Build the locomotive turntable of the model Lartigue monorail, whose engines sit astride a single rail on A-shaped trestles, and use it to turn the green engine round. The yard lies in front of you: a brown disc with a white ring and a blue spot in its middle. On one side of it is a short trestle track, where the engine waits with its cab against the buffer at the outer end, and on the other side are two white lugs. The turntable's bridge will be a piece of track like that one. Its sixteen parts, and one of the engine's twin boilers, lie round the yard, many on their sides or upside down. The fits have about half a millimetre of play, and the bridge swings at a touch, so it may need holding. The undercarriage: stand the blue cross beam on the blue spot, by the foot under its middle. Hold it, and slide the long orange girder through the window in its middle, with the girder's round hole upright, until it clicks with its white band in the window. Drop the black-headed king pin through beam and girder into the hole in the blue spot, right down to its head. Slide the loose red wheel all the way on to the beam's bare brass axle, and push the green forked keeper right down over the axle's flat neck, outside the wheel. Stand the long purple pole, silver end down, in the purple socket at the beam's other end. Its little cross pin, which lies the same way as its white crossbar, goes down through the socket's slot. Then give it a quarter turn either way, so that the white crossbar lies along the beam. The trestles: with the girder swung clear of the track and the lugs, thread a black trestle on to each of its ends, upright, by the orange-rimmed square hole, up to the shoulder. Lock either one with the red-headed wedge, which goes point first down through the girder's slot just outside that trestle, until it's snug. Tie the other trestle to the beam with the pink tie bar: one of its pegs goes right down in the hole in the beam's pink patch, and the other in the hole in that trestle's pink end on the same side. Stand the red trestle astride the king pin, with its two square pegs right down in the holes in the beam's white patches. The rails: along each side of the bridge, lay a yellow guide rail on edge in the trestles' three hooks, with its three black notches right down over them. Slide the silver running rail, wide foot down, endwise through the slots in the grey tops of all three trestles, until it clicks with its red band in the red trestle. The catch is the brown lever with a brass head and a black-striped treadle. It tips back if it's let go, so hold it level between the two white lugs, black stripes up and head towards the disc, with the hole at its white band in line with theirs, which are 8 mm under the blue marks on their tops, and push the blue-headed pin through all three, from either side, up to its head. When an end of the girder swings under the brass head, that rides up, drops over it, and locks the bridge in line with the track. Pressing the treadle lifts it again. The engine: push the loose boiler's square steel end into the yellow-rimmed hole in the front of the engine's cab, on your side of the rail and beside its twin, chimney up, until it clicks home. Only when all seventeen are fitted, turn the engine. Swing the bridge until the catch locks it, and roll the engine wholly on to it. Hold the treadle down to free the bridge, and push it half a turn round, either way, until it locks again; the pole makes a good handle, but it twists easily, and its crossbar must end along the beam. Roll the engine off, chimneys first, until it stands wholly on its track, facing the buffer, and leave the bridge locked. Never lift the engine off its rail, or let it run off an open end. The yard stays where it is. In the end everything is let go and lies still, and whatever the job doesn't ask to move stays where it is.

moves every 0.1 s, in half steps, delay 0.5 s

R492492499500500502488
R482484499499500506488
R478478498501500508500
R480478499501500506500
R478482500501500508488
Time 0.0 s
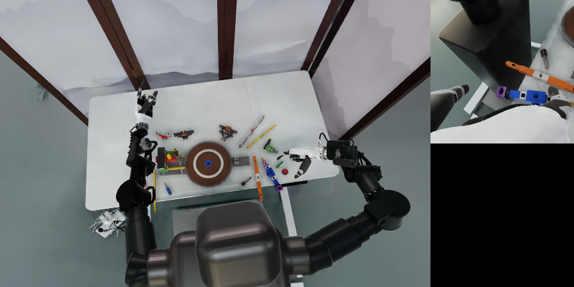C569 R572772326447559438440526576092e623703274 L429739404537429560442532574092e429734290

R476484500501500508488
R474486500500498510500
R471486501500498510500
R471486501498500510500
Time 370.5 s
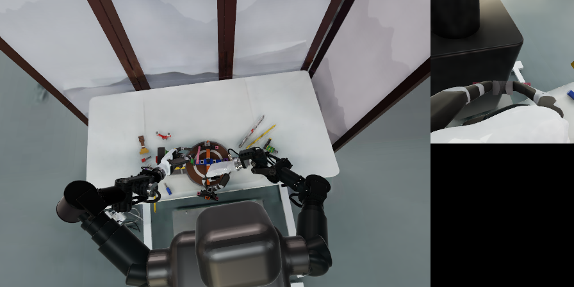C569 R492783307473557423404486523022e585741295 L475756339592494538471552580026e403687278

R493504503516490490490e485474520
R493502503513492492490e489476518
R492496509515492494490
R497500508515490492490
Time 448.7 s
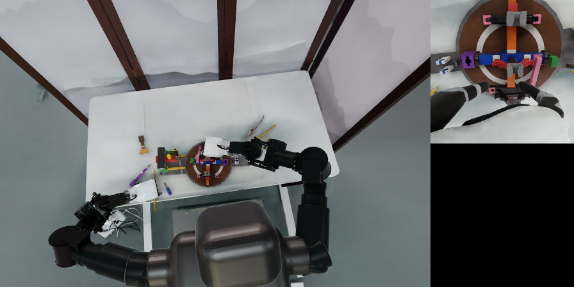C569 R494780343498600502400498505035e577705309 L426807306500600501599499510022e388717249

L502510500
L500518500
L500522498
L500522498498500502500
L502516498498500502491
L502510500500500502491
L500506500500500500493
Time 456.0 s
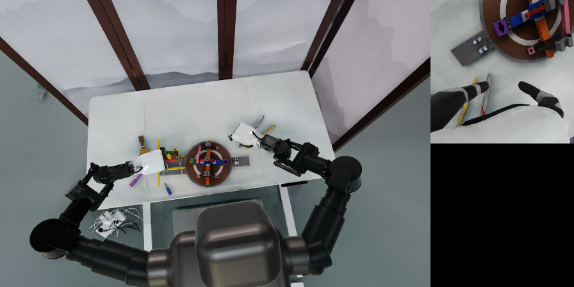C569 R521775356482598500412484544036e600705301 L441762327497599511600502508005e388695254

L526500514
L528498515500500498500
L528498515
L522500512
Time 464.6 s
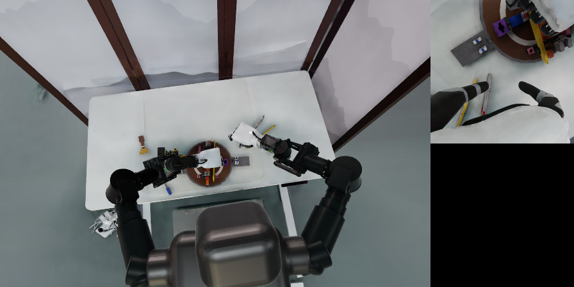C569 R521775356482598500412484544036e600705301 L496797338502600501600498501005e422715294

R505508507498506498488 L500502500500500502514
R512516512496510497488 L500500498500500500509
R516520515497512495495
R516522515497512495500
R514520512497508495494 L500498500500500500516
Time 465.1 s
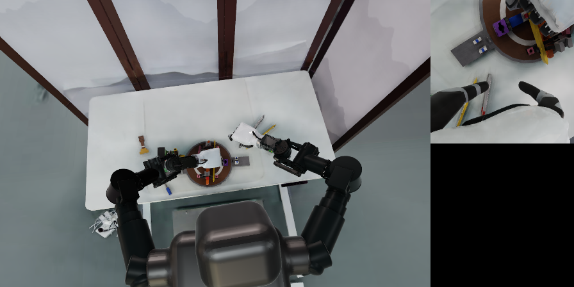C569 R521775356482598500412484544036e599705301 L496797339502600501600498501005e423715294

R518520511497508495494 L500496500500500500516
R522518514498508498500 L498496500500500500508
R522520514498508498500 L498496500
R522520514499506496500 L500496500
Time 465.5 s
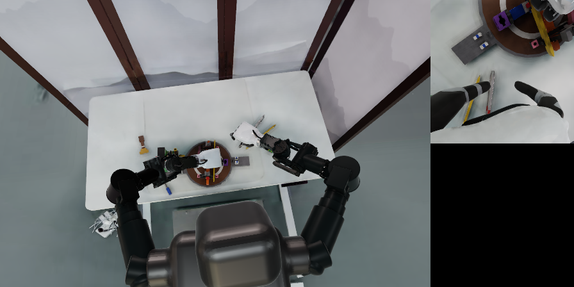C569 R523777358484599500415486551029e599706301 L496797338501600501600499501007e423715294

R520520513499506496500 L500496500
R518518511498506498500 L500494500
R518518511498506498500 L498494500
R522518512498506498500 L500492500
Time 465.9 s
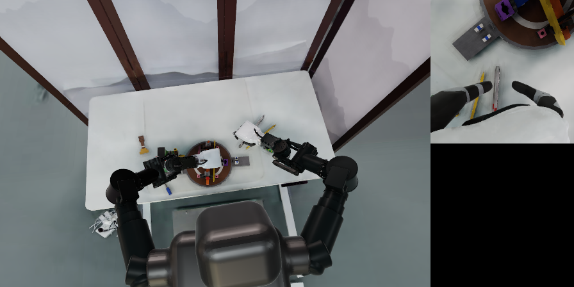C569 R526781361486599499418489555023e598707301 L495797338501600501600499501019e422715294

R522516512498506498500 L500492500
R522518512499506496500 L500492498
R520518513499506496500 L498492498
R520518511498506498500 L500492498
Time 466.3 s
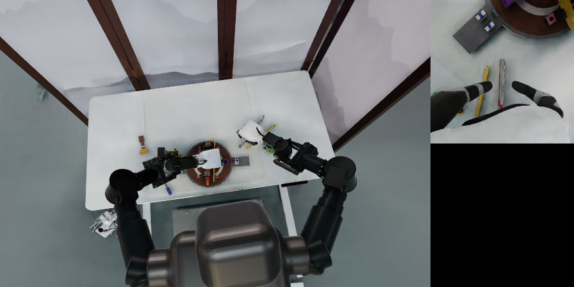C569 R530784364488599499420491559023e598709302 L495796338501600501600499501019e422715294

R522518512498506498500 L500492500
R522518512499506496500 L500490498
R520518511501506496500 L498488498
R521518509501506496500 L500488498
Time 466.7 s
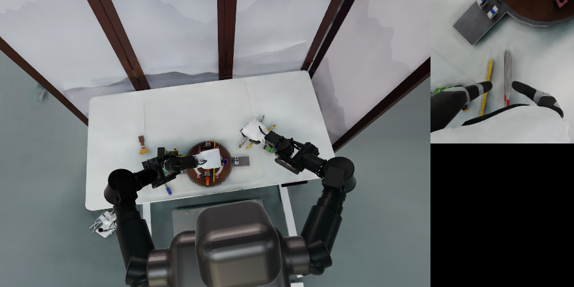C569 R534787366490599499422493563023e597710302 L495795337501600501600499501019e421714293

R523518510499506496500 L500490498
R524518512501506496500 L501488496
R522518512500506498500 L498488498
R523518510498506498500 L498488498
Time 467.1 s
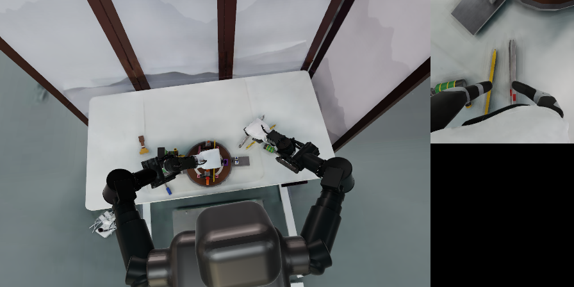C569 R539791369492600499425494566023e597712302 L495794337501600501600499501019e421713293

R519518509499506496500 L492488497
R517520507501506496500 L488486498
R513518504501506496500 L486486500500498500500
R515518505501506496500 L488488498
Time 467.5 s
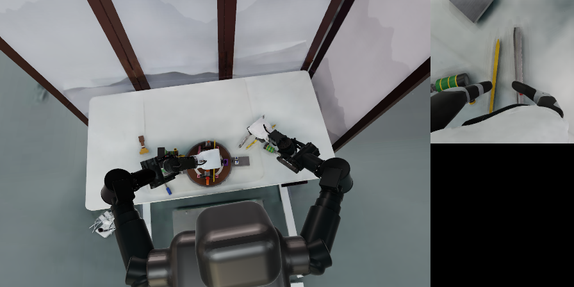C569 R543794371494600499428496569023e596714302 L495792336501600501600499501019e420711293

R513514506 L490490498
R512514504500504498500 L490490500
R510512504 L490490498500498500500
R510512504498502498500 L492490499
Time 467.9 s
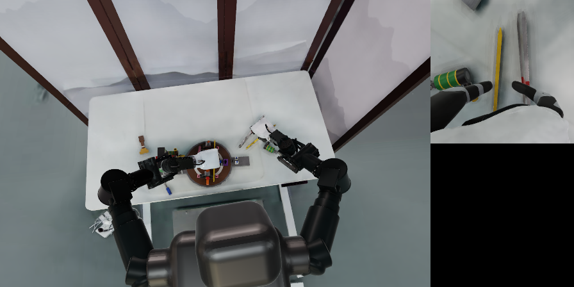C569 R547797373496600500431497572023e595716302 L493790335501600501600499501019e418710292

R510510504499504496500 L494492499
R506508501 L494494499
R504508501 L496496499
R504510501
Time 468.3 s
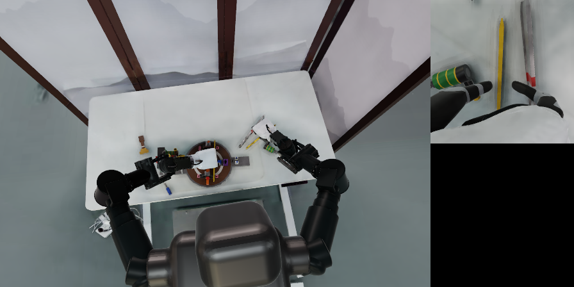C569 R549800374497600500433498574023e595717302 L491788335501600501600499502019e416708291

R502510498
R502510498
R502510500500502498500
R502510500
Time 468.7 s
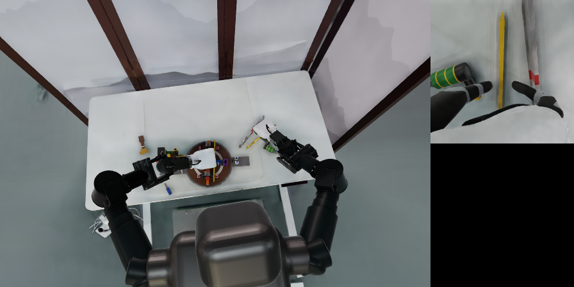C569 R550801375499600500435499576023e594718302 L490787335501600501600499503019e415707290

R502510498
R504508501
R502508500
R500510500
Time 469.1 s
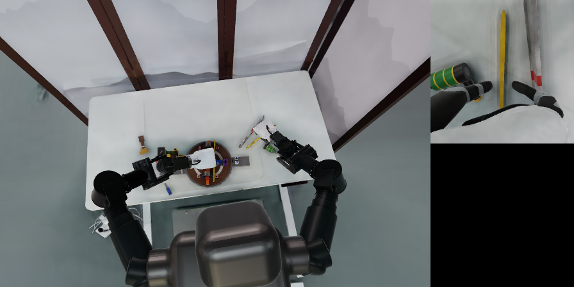C569 R551803375499600500435500576023e593719302 L490787335501600501600499503019e414707290

R502510498500502498500
R502508498
R500504498
hold
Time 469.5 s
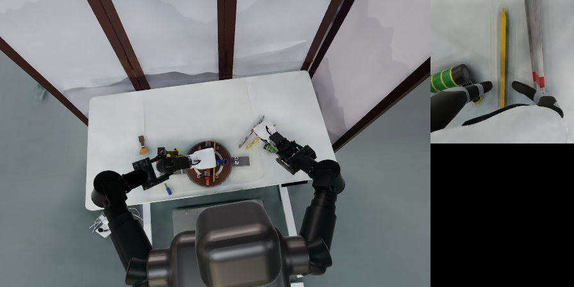C569 R551805375500600500436500577023e593720302 L490787335501600501600499503019e414707290

hold
hold
R502508500
R500512500
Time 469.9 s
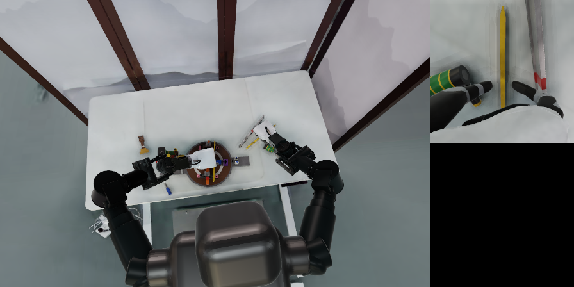C569 R551806375500600500436500577023e592721302 L490787335501600501600499502019e414707290

R500510500
R500510500
R500510500
R500510498
R500510500
R500510500
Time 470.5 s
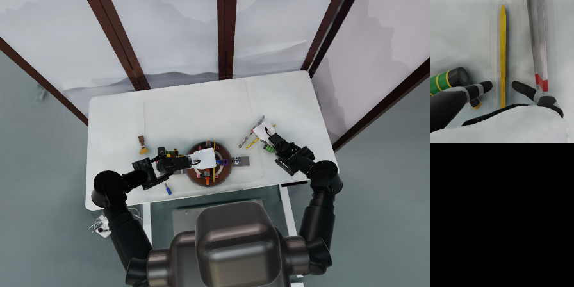C569 R551808375500600500437500577023e591722302 L490787335501600501600499502019e414707290

R498508500
R500506500500498500490
R502504502500498500490
R502504502500500500493
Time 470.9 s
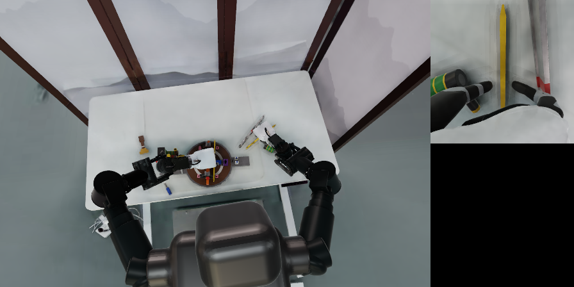C569 R551809375500600500437500577023e591724302 L490787335501600501600499502019e414707290

R500504502
R500502500500500500494
hold
hold
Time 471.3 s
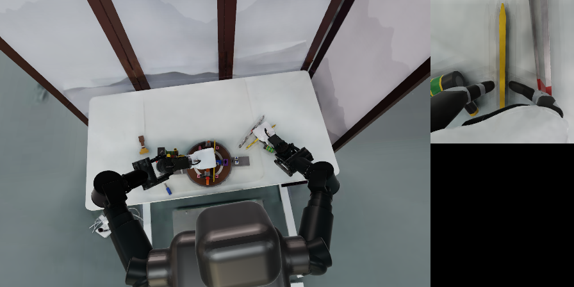C569 R551811375500600500436500577015e590725302 L490787335501600501600499502019e414707290

hold
hold
R500496500
R500492500
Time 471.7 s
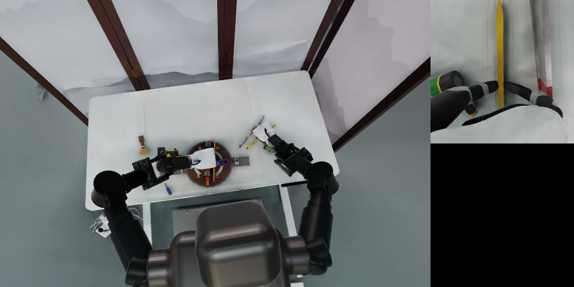C569 R551811375500600500436500577004e589725302 L490787335501600501600499502019e414707290

R502484502
R505478505
R505484507
R503492507
R501496504
R501496504
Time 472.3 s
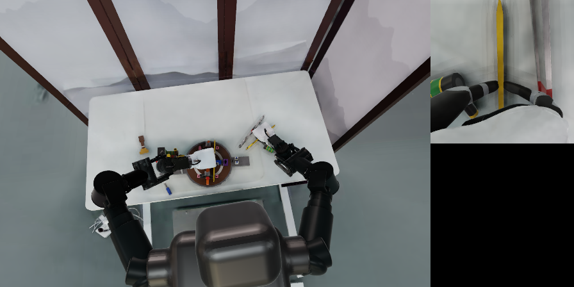C569 R550811375500600500436500577004e590725302 L490787335501600501600499502019e414707290

R501496504
R501496504
R502496502
hold
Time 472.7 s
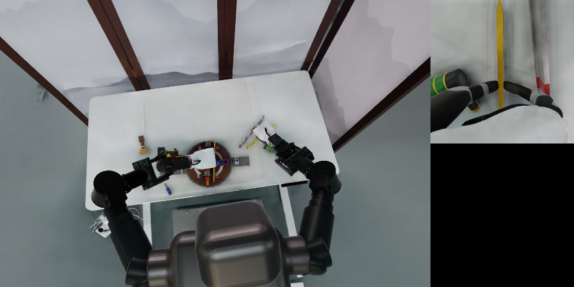C569 R551809375500600500436500577004e591723302 L490787335501600501600499502019e414707290

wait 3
R494490499500496500499 L490494498500498498500
R490482498498494502500 L480490497
R488478500498492502500 L472488497500496500500
R488478500500492500500 L472488497500494500500
R490482498500494500500 L476490498
R488484496500494500500 L476492500498494498500
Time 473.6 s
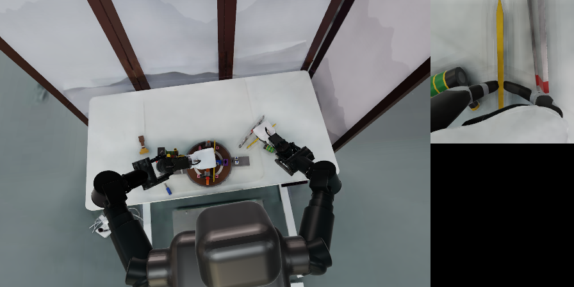C569 R551808375500600500436500577004e591723302 L490786335502600501600498503019e414707290

R485482495500492500500 L474490498498492498500
R481480493498492500500 L470490497498490498500
R481480493498492500500 L470490497499490496500
R481480495500492500500 L470488499501490496500
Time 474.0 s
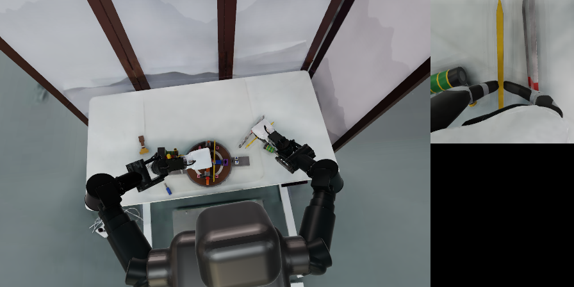C569 R548804375500600499432500573004e592720303 L485784334502600501600498505019e410705287

R481480495500492500500 L470490497498490498500
R481480493498492502500 L472490497498490498500
R483480493498492502500 L474490498499490496500
R483482493500492500500 L472490497499490496500
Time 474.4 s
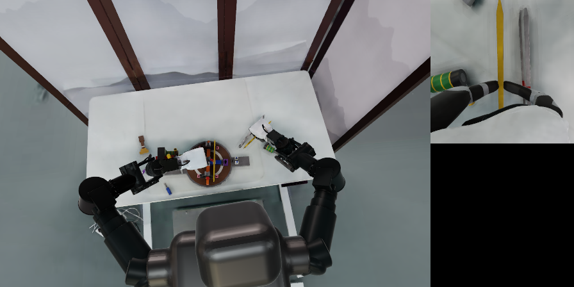C569 R545801374500600498429501570004e592717303 L480782333504600500599496510019e406703284

R479482493500492500500 L470492495498490498500
R479482491500492500500 L472490496500490498500
R479482491500494500500 L472490497499490496500
R479482493500494500500 L470490497499490496500
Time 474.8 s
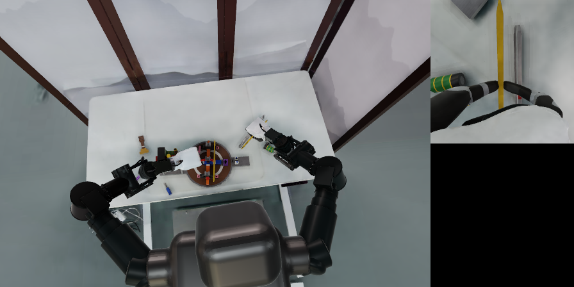C569 R541797372499600497425501566004e592715304 L475779333507600500598493517019e402702280

R479482493500492500500 L470492497498490498500
R479482491500492500500 L470490495498490498500
R479482491500494500500 L472490496498490498500
R479484493500494500500 L474490498498492498500
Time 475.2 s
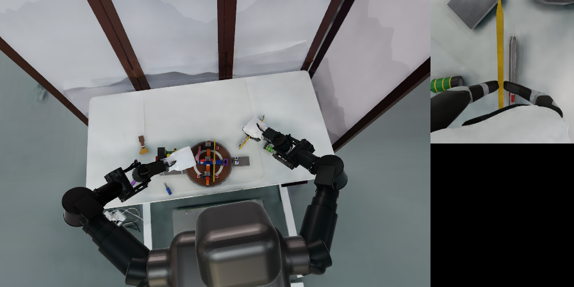C569 R537793371499600497422501563004e592712304 L470777332509600500597491523019e399700275

R477484492500492500500 L474492498500494498500
R476484488500492502500 L474492498500494498500
R472486485500492502500 L474492496498494498500
R474486488498492500500 L474492496498494498500
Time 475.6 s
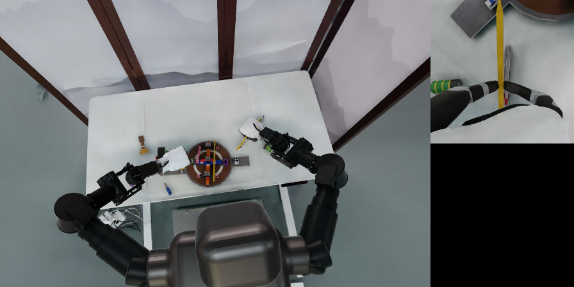C569 R533790369499600496419501559004e591710305 L464774331512599499595489529019e395699271

R475486490498492500500 L474490496500494498500
R472484487500492500500 L476490496500494498500
R476488486500494500500 L478492496
R474488488500494500500 L488496498
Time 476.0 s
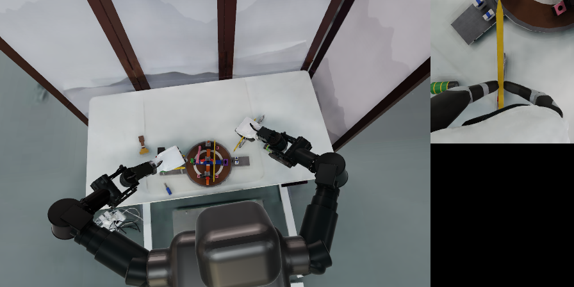C569 R529786367499600496417501555004e591708305 L459772331513599500593488534019e393698267

R474490488500492500500 L496498501
R470490485500492502500
R472490485500492500500
R472490485500492500500
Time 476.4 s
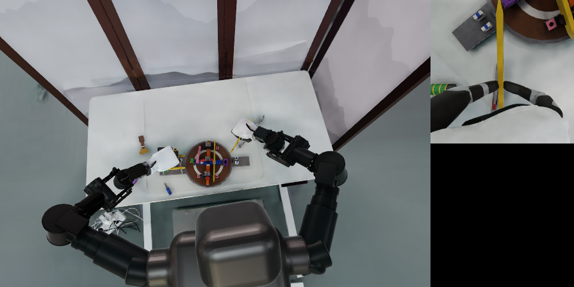C569 R524784365499600495414502551004e590706306 L454770330515599500592486537019e391696263

R472488485500492500500
R472490485500492500500
R474490488500494500500
R474492486500494500500
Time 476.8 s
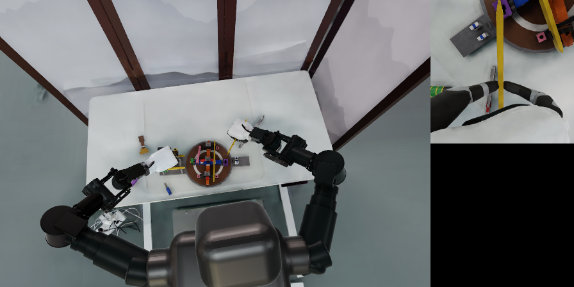C569 R520781362499600495412501548004e588705306 L454770330515599500592486537019e391696262

R472494483500492500500
R470494483500492500500
R470494483500492500500
R470494483500492500500
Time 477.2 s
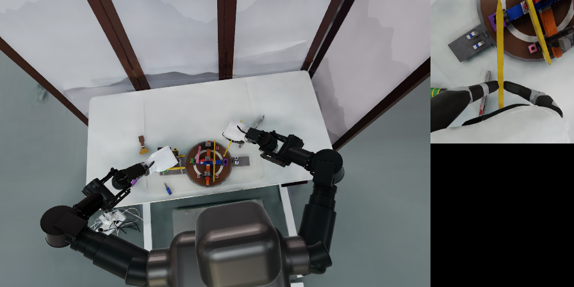C569 R515779360499600495410501544004e587704307 L454770330515599500592486537019e391696262

R470494483500492500500
R470494483500492500500
R474494486500492500500
R474498486500492500500
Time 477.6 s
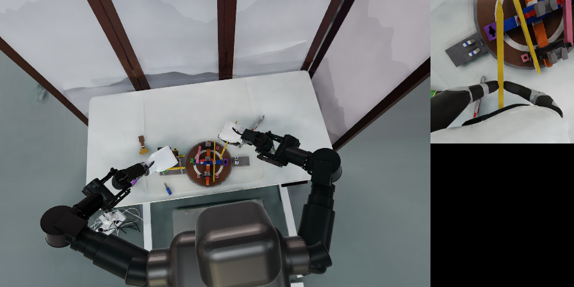C569 R510778357499600495408501540004e585703307 L453770330515599500592486537019e391696262

R472500483500492500500
R472500483500492500500
R472500483500492500500
R470500483500492500500
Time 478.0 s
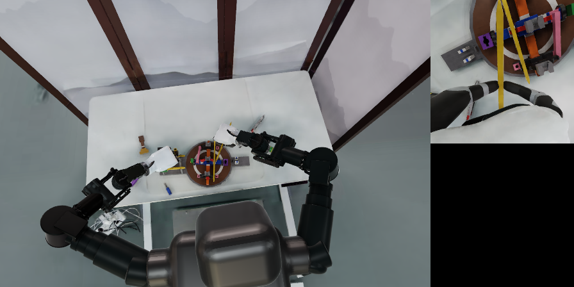C569 R505776355500600495406501535004e582703308 L453770330515599500592486537019e391696262

R470500483502492500500
R472500483502492500500
R474500484500492500500
R474504484500492500500
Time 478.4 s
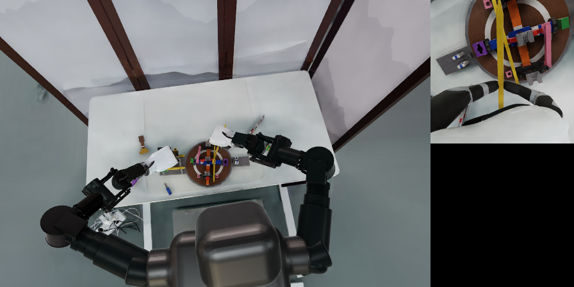C569 R500776352500600495405501531004e580703309 L453770330515599500592486537019e391696262

R474508484502492500500
R472512483502490500500
R472514483502490500500
R475516482500492500500
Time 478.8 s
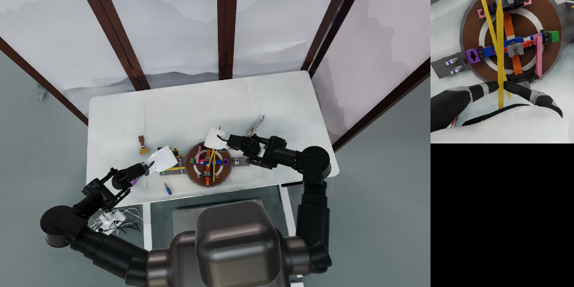C569 R495776349500600495404501527004e577703309 L453770330515599500592486537019e391696262

R475516480500492500500
R475516480500492500500
R479514482500492500500
R484518485500492498500
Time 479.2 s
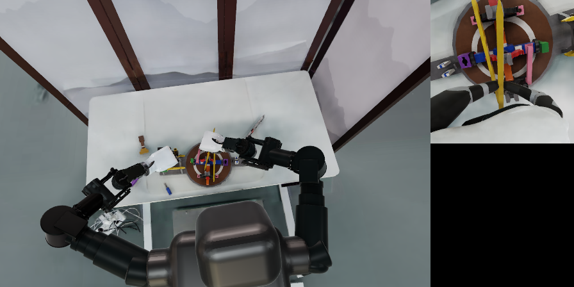C569 R490776346500600497402500521004e573704310 L453770330515599500592486537019e391696262

R488524488500492498500
R488524488502492500500
R490522488502494500500
R489522490500494500500
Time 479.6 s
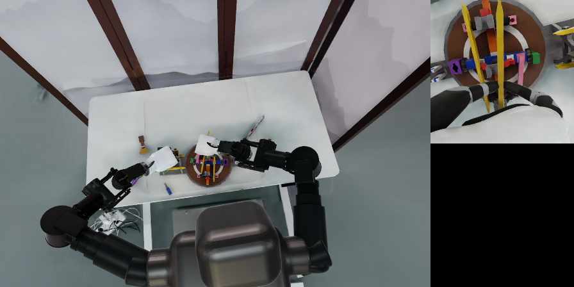C569 R485779343500600497401500516004e570705310 L453770330515599500592486537019e391696262

R491520492e494522499
R491518490500496500500e496522497
R494518489500496500500
R493516491500494500500
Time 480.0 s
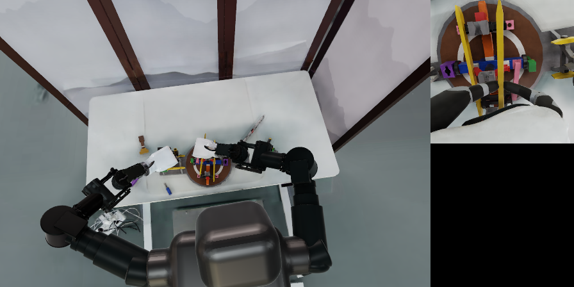C569 R483782341500600499401500511004e568707310 L453770330515599500592486537019e391696262

R493514491
R497514493
R499514496
R500514498
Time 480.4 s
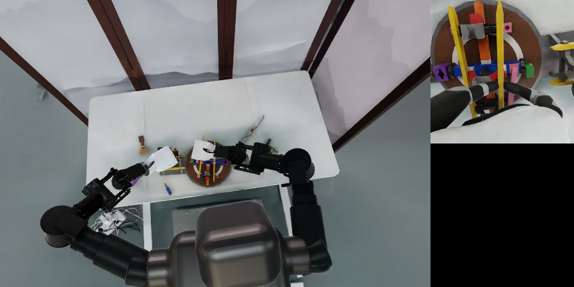C569 R482785341500600500400500509004e567710310 L453770330515599500592486537019e391696262

R501512496500496500500
R501512494
R501512496
R501514496
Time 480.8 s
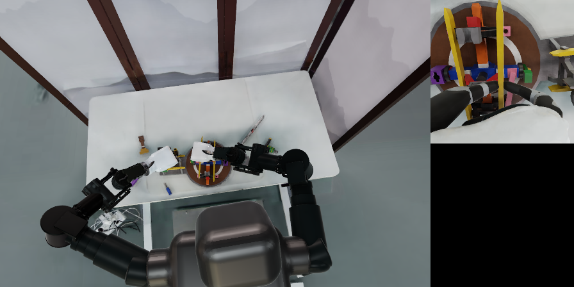C569 R481787340500600500400500507004e566712310 L453770330515599500592486537019e391696262

R501514496
R499512494500496500500
R499512496
R501512496
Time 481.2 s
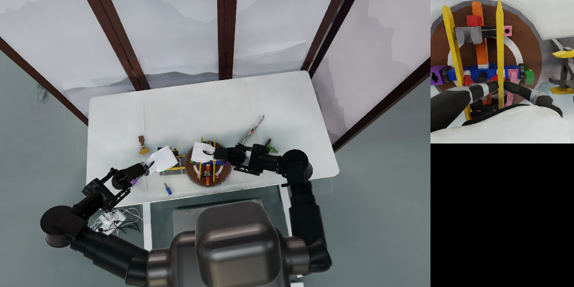C569 R481788340500600500400500506004e566713310 L453770330515599500592486537020e391696262

R501512496e503518496
R499508496e503516496
R501510494
R501506496
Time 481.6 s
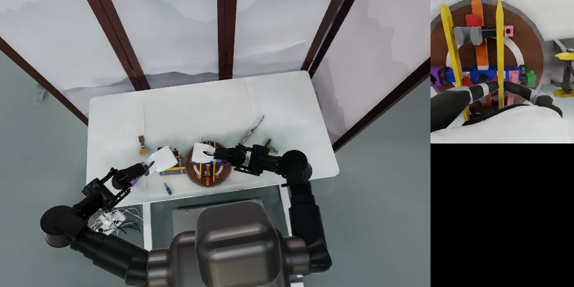C569 R481790340500600501400500505004e565714310 L453770330515599500592486537020e391696262

R501504496
R501504496
R501504496
R500502498
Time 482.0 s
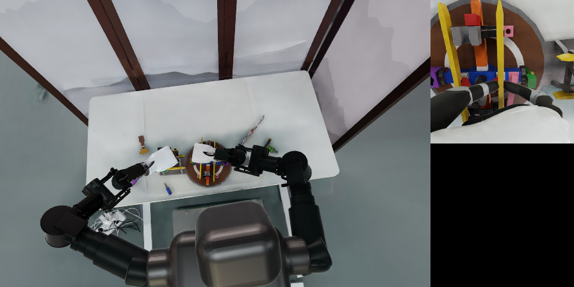C569 R481791340500600501400500504004e566716309 L453770330515599500592486537020e391696262

R498502498
hold
hold
hold
hold
